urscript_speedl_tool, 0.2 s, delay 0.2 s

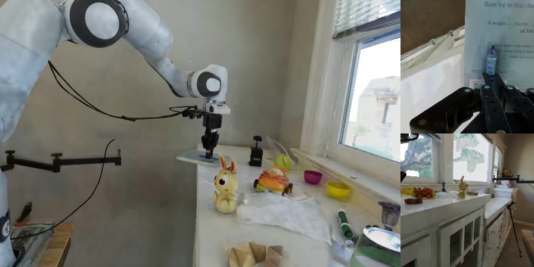R 54 214 902, 0 100 0, 42 1 91, 9. Camera 248, 1 14 99, 100 -8 0

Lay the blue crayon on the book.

speedl(in_tool([0.001, 0.002, 0.001, 0.00, 0.00, 0.00]), a=5)
rq_move(254)
